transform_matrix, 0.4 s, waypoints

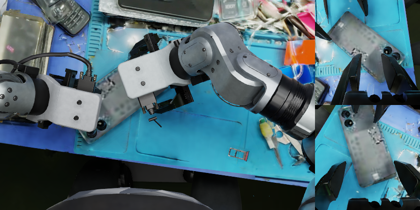R 201 14 36, -21 54 -82, 94 34 -1, 79. L 165 90 50, -6 -59 -81, -97 21 -8, 31. Camera 153 5 697, 2 -2 -100, 2 -100 2
right matrix: -0.275 0.939 -0.208 0.201 0.769 0.345 0.539 0.014 0.578 -0.012 -0.816 0.036; gripper: 0.079
left matrix: -0.222 -0.973 -0.058 0.165 -0.781 0.213 -0.587 0.090 0.584 -0.085 -0.808 0.050; gripper: 0.031

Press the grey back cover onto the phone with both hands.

right matrix: -0.247 0.950 -0.190 0.205 0.773 0.311 0.552 0.018 0.584 -0.010 -0.812 0.038; gripper: 0.060
left matrix: -0.155 -0.981 -0.117 0.159 -0.796 0.194 -0.573 0.092 0.585 0.004 -0.811 0.040; gripper: 0.030
